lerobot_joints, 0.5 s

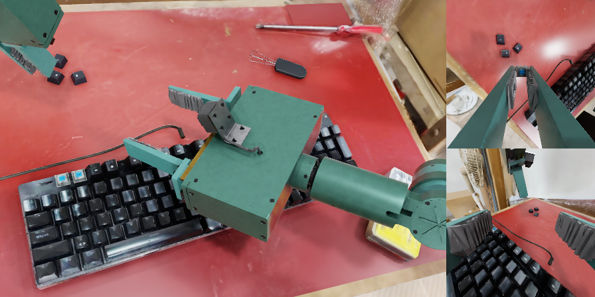R joints -87 96 62 -74 26 8 -28, 414 78 104, 63 71 -32, 74 -67 -4, 80. L joints 38 84 -62 -54 -43 84 -5, 525 204 85, 5 -38 -93, -50 -81 30, 14. Camera 169 145 509, 43 -28 -86, -23 -95 19
{"right_j1.pos": -87.3, "right_j2.pos": 96.0, "right_j3.pos": 61.7, "right_j4.pos": -74.3, "right_j5.pos": 26.2, "right_j6.pos": 8.2, "right_j7.pos": -28.2, "right_grip.pos": 100, "left_j1.pos": 38.4, "left_j2.pos": 84.1, "left_j3.pos": -62.1, "left_j4.pos": -53.6, "left_j5.pos": -43.1, "left_j6.pos": 84.3, "left_j7.pos": -5.0, "left_grip.pos": 18}

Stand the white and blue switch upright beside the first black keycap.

{"right_j1.pos": -112.7, "right_j2.pos": 115.6, "right_j3.pos": 77.4, "right_j4.pos": -100.9, "right_j5.pos": -10.0, "right_j6.pos": 23.1, "right_j7.pos": -9.9, "right_grip.pos": 100, "left_j1.pos": 35.4, "left_j2.pos": 89.8, "left_j3.pos": -51.8, "left_j4.pos": -36.0, "left_j5.pos": -30.2, "left_j6.pos": 69.4, "left_j7.pos": -6.9, "left_grip.pos": 13}
